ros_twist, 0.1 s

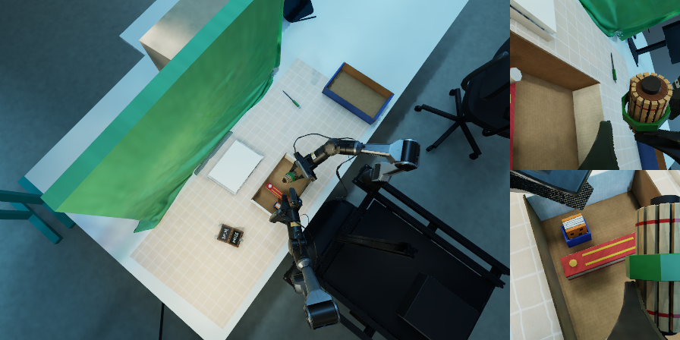R 307 -34 155, 20 66 -73, 95 -32 -3, 36. L 276 57 178, 68 -67 -30, -9 -48 87, 62. Camera 319 238 1218, 13 -16 -98, -78 -63 0

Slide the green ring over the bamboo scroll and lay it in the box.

right_twist: {linear: {x: -0.019, y: -0.024, z: -0.008}, angular: {x: -0.16, y: 0.07, z: -0.46}}
right_gripper: {position: 0.000}
left_twist: {linear: {x: 0.001, y: 0.134, z: -0.036}, angular: {x: 0.39, y: 0.00, z: 0.19}}
left_gripper: {position: 0.062}
